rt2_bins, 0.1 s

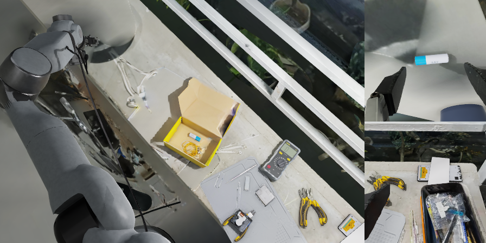R 426 -211 201, 82 12 -56, 14 -99 0, 100. L 223 928 44, 24 47 -85, -88 47 0, 68. Camera 100 84 1146, 21 30 -93, 82 -57 0

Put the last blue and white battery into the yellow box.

0 128 128 128 128 128 128 0 128 128 128 128 128 128 83
